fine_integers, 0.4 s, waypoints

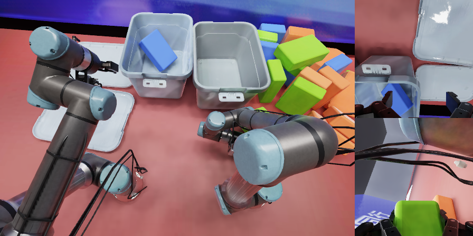R 175 -346 161, -25 -97 -4, -24 10 -97, 67. L 371 365 428, 51 -1 -86, 1 100 -1, 88. Camera -134 49 999, 47 2 -88, 5 -100 0
17491,-34596,16071,59,-20459,18997,6704,37052,36522,42835,98,26059,-174,8759

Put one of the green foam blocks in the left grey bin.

17009,-28268,34748,-851,-23620,13246,2676,37052,36522,42837,98,26059,-174,8760
